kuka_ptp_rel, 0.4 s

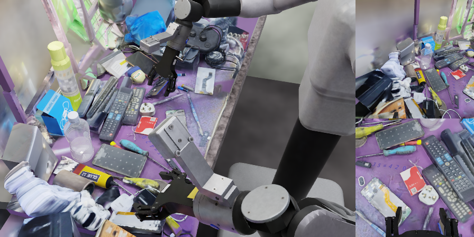R joints 44 31 -50 -88 17 61 41, 495 -38 110, 26 46 -85, 86 -50 -1, 70. L joints 28 41 -57 -120 -17 56 -68, 357 428 289, 74 -31 -59, -38 -92 1, 70. Camera 233 707 818, 17 -65 -74, -97 -25 -1

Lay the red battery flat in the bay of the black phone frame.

R: PTP_REL {A1 12.61, A2 -10.58, A3 -14.35, A4 18.39, A5 -5.01, A6 -9.93, A7 12.18}
